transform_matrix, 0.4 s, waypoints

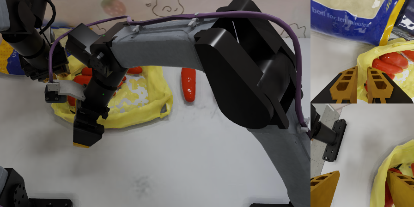R 184 188 53, -44 53 -73, 90 23 -37, 93. L 331 266 61, 23 -5 -97, 35 -93 13, 15. Camera -81 5 570, 54 2 -84, 2 -100 -1
right matrix: 0.024 0.899 -0.437 0.184 0.817 0.233 0.527 0.188 0.575 -0.370 -0.729 0.053; gripper: 0.093
left matrix: 0.909 0.346 0.232 0.331 0.366 -0.929 -0.048 0.266 0.199 0.128 -0.972 0.061; gripper: 0.015

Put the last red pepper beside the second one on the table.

right matrix: 0.030 0.898 -0.438 0.199 0.826 0.224 0.517 0.160 0.563 -0.377 -0.735 0.051
left matrix: 0.909 0.346 0.233 0.331 0.367 -0.929 -0.050 0.265 0.199 0.130 -0.971 0.061; gripper: 0.009
